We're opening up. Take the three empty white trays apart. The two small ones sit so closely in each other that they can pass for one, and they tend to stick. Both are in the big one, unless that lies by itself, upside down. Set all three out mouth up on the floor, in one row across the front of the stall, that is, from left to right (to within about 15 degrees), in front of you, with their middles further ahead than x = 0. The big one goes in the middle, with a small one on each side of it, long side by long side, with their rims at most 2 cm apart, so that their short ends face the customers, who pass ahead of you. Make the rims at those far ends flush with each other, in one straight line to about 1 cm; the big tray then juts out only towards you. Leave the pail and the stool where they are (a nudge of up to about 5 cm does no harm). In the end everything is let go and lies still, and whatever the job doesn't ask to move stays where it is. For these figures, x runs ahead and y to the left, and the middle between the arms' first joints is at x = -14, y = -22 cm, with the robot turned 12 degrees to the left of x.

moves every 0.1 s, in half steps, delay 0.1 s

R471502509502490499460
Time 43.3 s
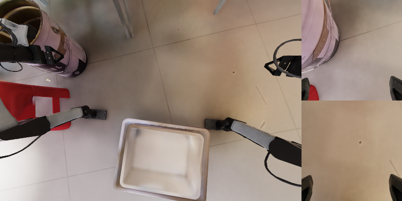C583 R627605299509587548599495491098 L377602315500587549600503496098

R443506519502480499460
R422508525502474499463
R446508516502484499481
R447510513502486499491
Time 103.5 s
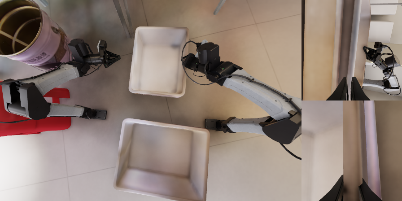C583 R540642330464571561584552489016 L444637331593527523525404509008

R504508500 L559552491493498494500
R504508500 L560574484481498497500
R504508500 L539562489480494499500
R504508500 L532550494485494500500
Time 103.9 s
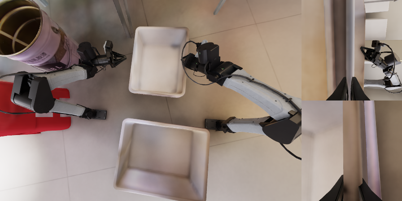C583 R540642330464571561584552489016 L453641331595520523520402503008

R504508500 L532540494488494498500
R504508500 L529540492489496500500
R504508500 L527540493486496502500
R504508500 L524534495488496503500
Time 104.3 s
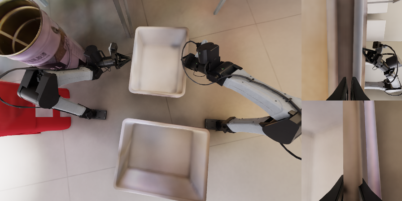C583 R540642330464571561585552489016 L459644331595518524518402504008

R504508500 L524528495492496501500
R504508500 L518520497494498500500
R504508500 L516518498494498500500
R504508500 L517516500494498502500
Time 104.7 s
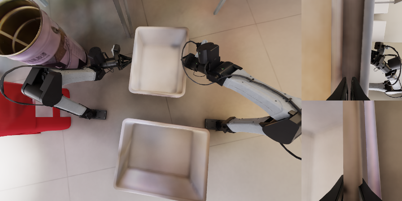C583 R540642330464571561585552489016 L461647331595519524517402507008

R504508500 L522514500
R504508500 L524510501
R504508500 L519506503
R504508500 L515504505
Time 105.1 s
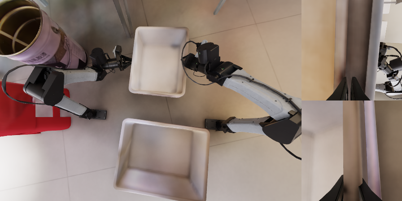C583 R540642330464571561585552490016 L463648330595519524518402508008

R504508500 L510506504
R504508500 L510506504
R504508500 L510506504
R504508500 L510506503
R504508500 L507506501
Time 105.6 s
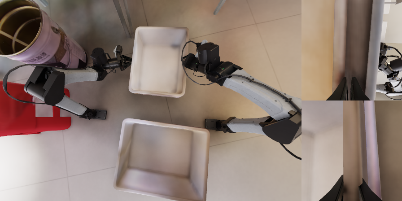C583 R540642330464571561585552490016 L464648330595519524518402508007

R504508500 L504504500
R504508500 L503504501
R504508500 L502504499
R504508500 L500504500
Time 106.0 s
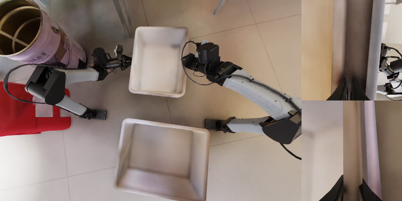C583 R540642330464571561585552490016 L465648331595519524518402508007

R504508500 L499504498
R504508500 L499504498
R504508500 L499504498
R504508500
R504508500
R504506500
R504508500
R504504500 L500498500498500496515
R504500500 L502494499500500496515
R504498500498500501490 L501494497498500494521
R502494499498500505490 L503492497498502494517
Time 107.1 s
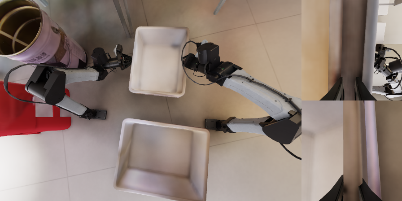C583 R540642330464570561585552490016 L465647331595518525517402507017

R502492499499500507490 L504490494498502496529
R501492497497500510490 L504488494498502496528
R498488496499498509490 L504488494498502496517
R495490489500494506490 L503504490
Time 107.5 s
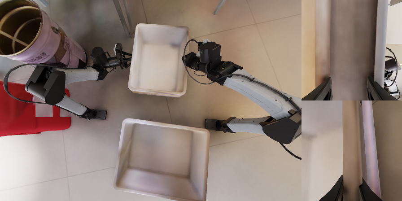C583 R541641331463569562582555487017 L465645332596515525514401507044

R495488487500494504490 L503504490
R495486487500494504490 L503504490
R493482488499492503490 L503504490
R494480490501492502490 L503504490
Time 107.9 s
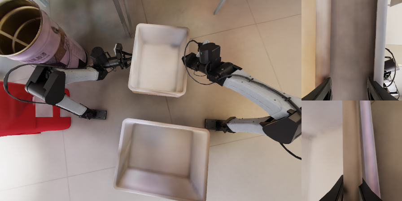C583 R541642331463569562581556486016 L465645332596515525513401508044

R494480490501492502490 L503504490
R494480490501492502490 L503504490
R492480490501492502490 L503504490
R490478491503492503490 L501504491
R489480494503492503490 L501504493
R490482496503494503490 L500504494
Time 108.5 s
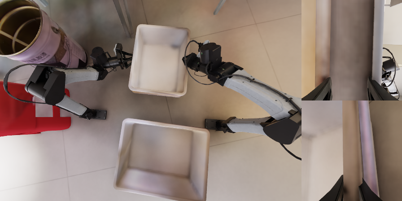C583 R542642331463570561582556486016 L466645332596515526514401508045

R490482497503494503490 L500504494
R488484498503496503490 L500504494
R488486498503496503490 L500504494
R492490501 L500504494
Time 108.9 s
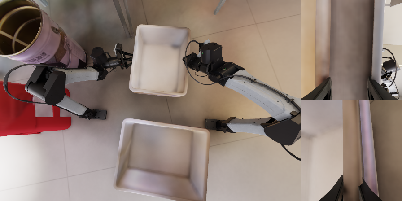C583 R542642330463569562582556487016 L466645332595515526514401508045

R492490501 L500504494
R492490501 L500504494
R492492501 L500504494
R494492502 L500504494
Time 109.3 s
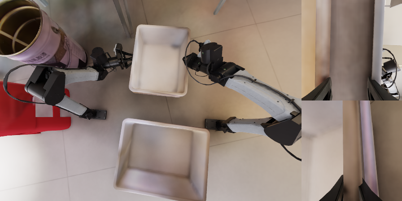C583 R542641330462569561582556487016 L466645332595515526514401508045

R494492502 L500504494
R494492502 L500504496
R494492502 L500504496
R496494502 L500504496
R496496502 L498504496
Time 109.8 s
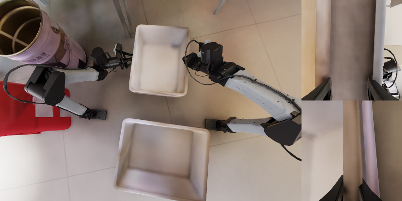C583 R542641330462569561582556488016 L466645332595515526514401508045

R498496501 L500504496
R498496501 L500504496
R498496501 L500504496
L500504496
R498486501 L500504496
R496474502 L498504496
R498464501 L500504496
R501460502 L498504496
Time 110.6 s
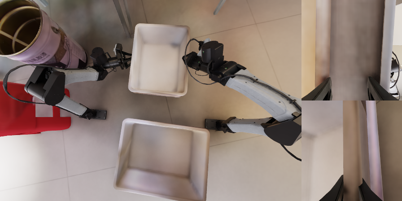C583 R541638330461569562582556489016 L466645332595515526514401508045

R503450501 L498504496
R503440501 L498504496
R503432501 L500504496
R505432502 L500504496
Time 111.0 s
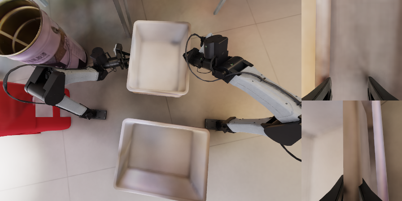C583 R540631331461569561582556489016 L466645332595515526514401507045

R505438502 L498504496
R507460501 L499504498
R508470499 L501504497
R508478499 L501504497
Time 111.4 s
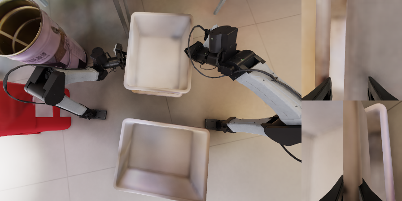C583 R540622331460568562582557490016 L466645332595515526514401507045

R508476499 L499504498
R507474501 L499504498
R507480501 L499504498
R507486501 L499504498
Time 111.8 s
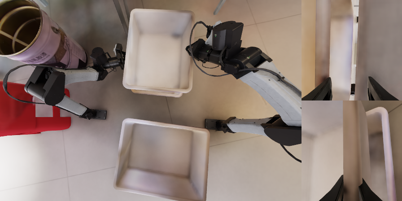C583 R540618331460568562582557491016 L466645331595515526514401507045

R507488501 L499504498
R507490501 L499504498
R505498502
R507506501496504500490 L499504498
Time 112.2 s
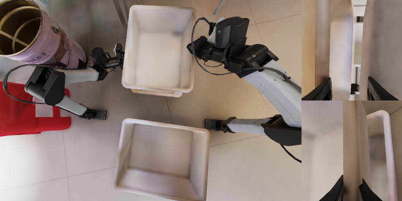C583 R540614331460567562581558491016 L466645331595515526514401507045

R507510501495504498490 L499504498
R507512501495504498490 L499504498
R508510503496504500490 L499504498
R506512504496504500490 L499504498
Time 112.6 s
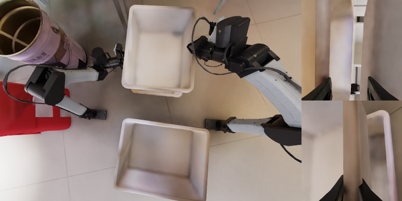C583 R540614330460567562581557491016 L466645331595515526514401507045

R506510504496504500490 L499504498
R506510504 L499504498
R504508505 L499504498
R502506504 L499504498
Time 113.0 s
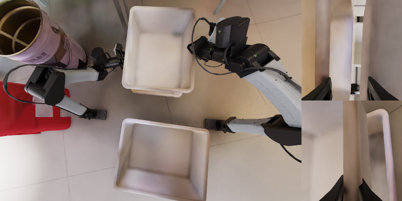C583 R540614330460568561582557490016 L466645331595515526514401507045

R502506504 L499504498
R502506504 L499504498
R502506504 L499504498
R502506504
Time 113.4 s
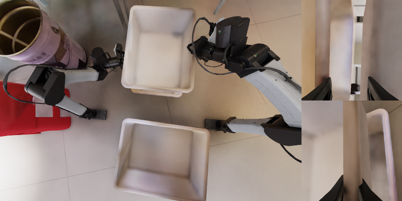C583 R540614330460568561581558489016 L466645331595515526514401507045

R502506504 L499504498
R501506502 L499504498
R501504502 L499504498
L499504498
hold
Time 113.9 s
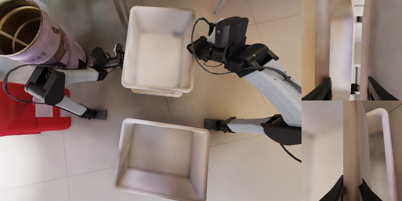C583 R540615330460568561581557489016 L466645331595515526514401507045

L499504498
R532500498 L497498499
R561498495502502499490 L493494499
R583498488 L491486499
R592494476 L486480502
R584486468505494502490 L480474508503498501500
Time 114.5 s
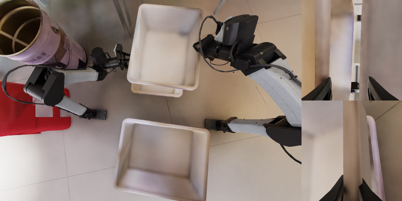C583 R550616333464569562581557484016 L466645330596516524515401508045

R578486464505492502490 L476470514
R576494463503490501490 L473466519507494501500
R574500465503488501490 L471468525509494505500
R574506465500488500490 L469464530512492508500
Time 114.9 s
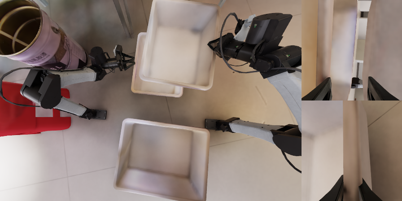C583 R566612332465567566579558484016 L464645327596520520518402511045

R572512464500488500490 L472464537518490512500
R570512465500488500490 L479462545522488517500
R566512465498486501490 L486440555535488516500
R566512465498486501490 L494416569545486516500
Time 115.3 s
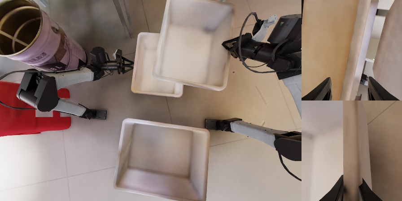C583 R582612331466566567579558482016 L461652323593535514532408521046

R561514464499484503490 L498406574551486518500
R559514465501484502490 L499412576551486520500
R557514466499484503490 L502418573550488523500
R556516467499482503490 L502420573548488524500
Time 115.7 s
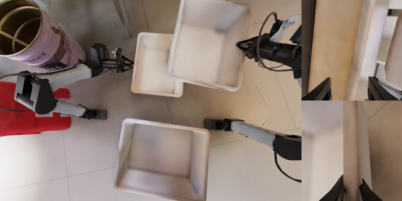C583 R598612330468567567579558480016 L460652325586548515545413517046

R554514467500482504490 L500420574548488524500
R551508473502482506490 L500418575548488524500
R551508477502482506490 L500422575548488524500
R550506484502480506490 L500422575547488524500
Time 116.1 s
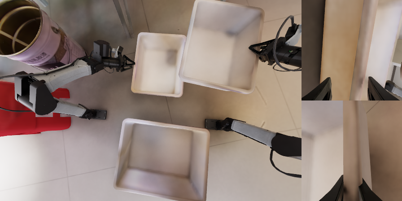C583 R613614326470568567579557478016 L461652325578561516560421510046

R551508488505480507490 L499428576545486527500
R552510490505480507490 L499432576544486528500
R547510487505480507490 L497436577543486526500
R545516488506480509490 L497444577539486527500
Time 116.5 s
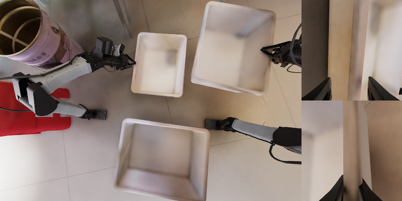C583 R627616324471569566579556476016 L461650326567571520572431503046

R545522488507480508490 L497450577538486530500
R540524488508480510490 L499454576535486529500
R540528488506480510490 L496448575535486518500
R541528490506482510490 L495446573532486509500
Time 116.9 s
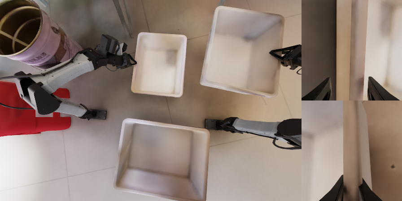C583 R641620322471570565580555477016 L462650327555580524582443498046

R537526491509482511490 L493444568529486501500
R537530491509482511490 L498444564525488498500
R539534489509482511490 L499444561524488497500
R530532490510482513490 L501444560524488497500
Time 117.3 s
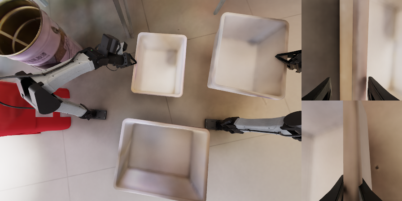C583 R653625321470570565581555477016 L461650329552581527584447497046

R527538487510482513490 L500450552520490496500
R526540485510482513490 L498464538514492497500
R514534488510484513490 L496480523508494499500
R516540487512484513490 L494490513
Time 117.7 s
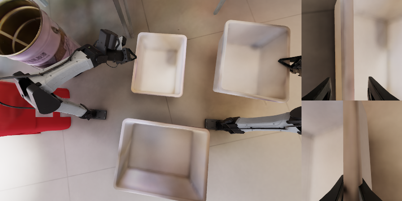C583 R664632318469571563582554479016 L462644334552578535584446495046

R517544484512486514490 L497494508
R508538488510486515490 L499496503
R506542489509488516490
R499540492510488515490
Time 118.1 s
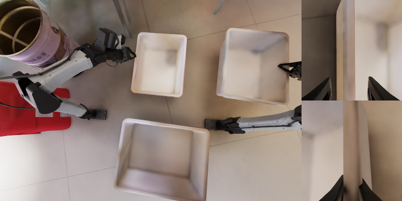C583 R672640315468571563583553482016 L462644335551577537584446496046

R495532493511490517490
R489534494509490518490
R484530498511492517490
R479528502511492517490
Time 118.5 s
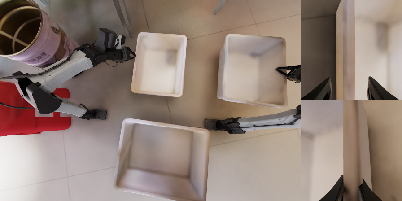C583 R676646313467571562583553483016 L462644335551577537584446495046

R475520502510494520490
R471524499508494520490
R470526499508494520490
R470528499508496520490
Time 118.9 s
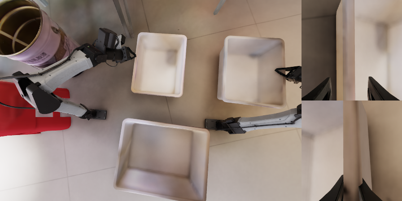C583 R677648313467571562584552485016 L462644335551577537584446495046

R466532496507496523490
R463536494504496526490
R461538494504496526490
R459532495504496526490
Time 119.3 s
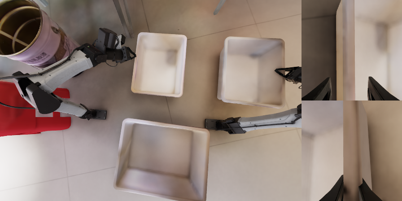C583 R679650313468571563585551485016 L462644335551577537584446495046

R459524495506496526490
R459520495506496526490
R457520496506496526490
R457520496506496526490
R457520496505494524490
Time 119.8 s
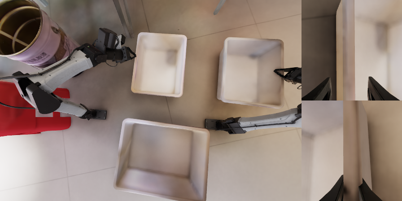C583 R679651313468571563584552486016 L462644335551577537584446495046

R465514499506496521490
R475504502504498516490
R482498503505498511490
R490494502502500506490
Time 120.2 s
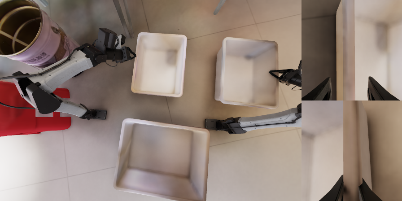C583 R675654312462567564581558488016 L462644335551577537584446495046

R494498502
hold
hold
hold
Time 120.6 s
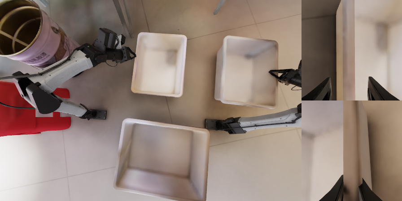C583 R674653312460565564579560489016 L462644335551577537584446495046

R499506498 L513518499500500500489
R501510497 L523534497500500500489
R502510499 L519542494496500502494
R504508500498500496490 L517564484491502506500
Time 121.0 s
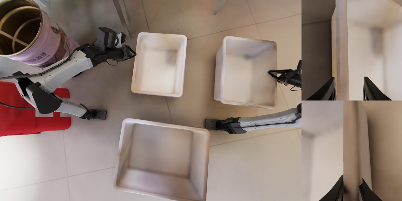C583 R673654312460565564579560488016 L464642337554574540582443494036

R505510502 L515574483490500508500
R505512502 L513572484490500508500
R504512500 L510566483490500508500
R504514500498500494490 L507560484490500508500
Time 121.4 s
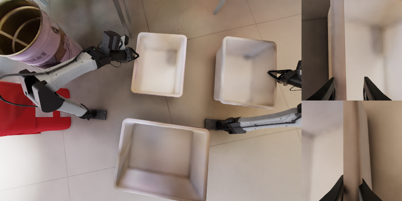C583 R673654312460565564579560488016 L467646337555574540582443494035

R504514500498500494490 L508560484490502508500
R506512500496500495490 L510560481490502508500
R506512500496500495490 L510560481490502508500
R507512501497500493490 L508558482492500507500
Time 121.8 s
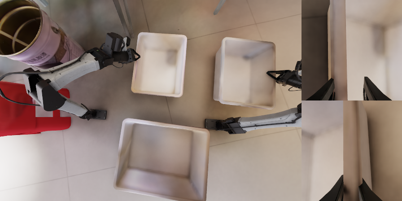C583 R673656312460565564579560488016 L468649337554574540582443494035

R507512501497500493490 L504552483492500507500
R504512500496500495490 L500548483490502508500
R503510501 L498544486492502507500
R503510501 L498544486492502507500
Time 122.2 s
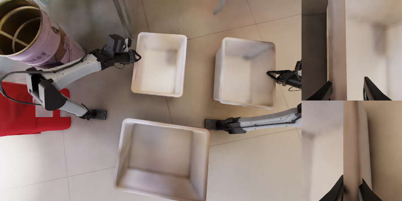C583 R674656312460566564579560488016 L470650337554574540582443494035

R503510501 L498542486492502507500
R502510499 L497542486492502507500
R502508499 L497536488492500507500
R502508499 L499522492495500504500
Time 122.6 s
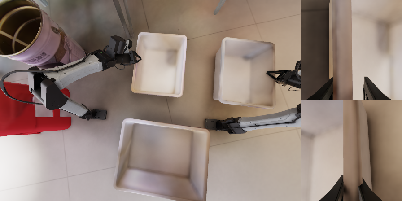C583 R674656312461566564579560487016 L469654336553576538583444495035

R502508499 L498508496
R502508499 L497504497
R502508499
R502508499
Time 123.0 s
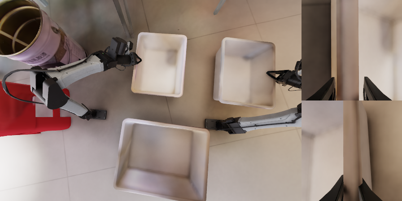C583 R674656312461566564579560487016 L469656335552577537584445495035

R502508499
R501508497
R502506499
R502506499
R499506498498500494490 L500498500500500500465
R496504500499500492490 L500498500500500500465
R494502500498500490490 L498500501500500500485
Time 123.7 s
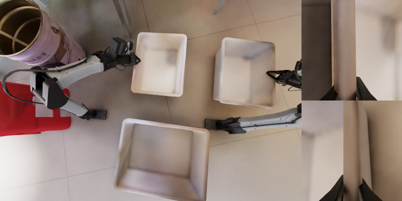C583 R674656312461566564580559487016 L469655335552577538584446495017

R494500500495500489490 L500500500500500500485
R496500500495500493490 L500500500500500500485
R499502498496500495490
hold
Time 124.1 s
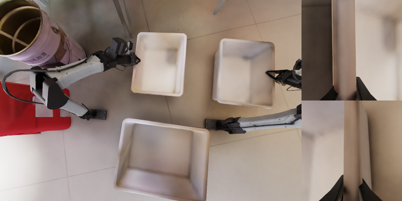C583 R673656312464567565582556488016 L469655335552577538584446495016

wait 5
R501500497497500497525
R500500496497500497525
R501498497497500497518
R506490500
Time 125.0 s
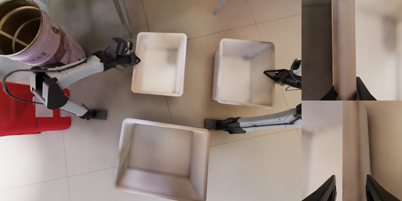C583 R672658312464570562583555487040 L469655335552577538584446495016

R506486500
R507486501
R505486502
R503486503
R503486503
R503486503
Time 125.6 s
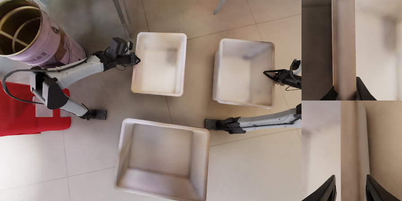C583 R672658312464570562583554486040 L469655335552577538584446495016

R503488503
R505490502
R505494502
R504496500
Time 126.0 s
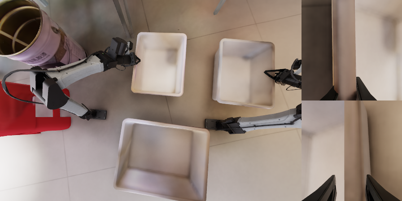C583 R672657313465569563583554487040 L469655335552577538584446495016

hold
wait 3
R515476483 L494478500499500503490
R531452464 L489458500498500505490
R540436456 L479444502
